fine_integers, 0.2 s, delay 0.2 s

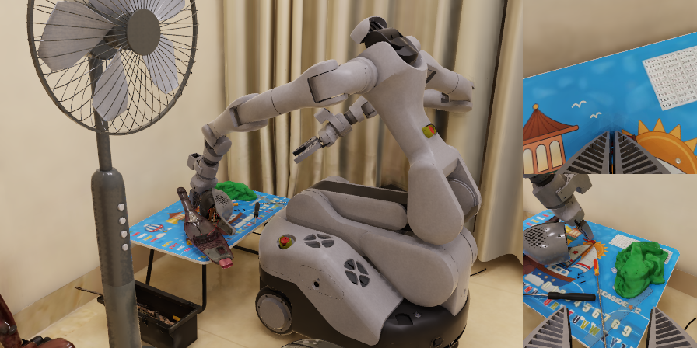R 418 -230 197, 63 47 -61, 60 -80 0, 80. L 698 70 17, 45 -7 -89, -16 -99 -1, 2. Camera -689 1515 875, 56 -76 -34, -81 -59 0
41761,-22984,19676,-24661,-8164,-12059,7979,69783,7049,1675,30175,-2530,7222,205

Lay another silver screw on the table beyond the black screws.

41751,-22973,19654,-24660,-8160,-12045,8046,69287,5295,1794,30094,-2512,7191,196
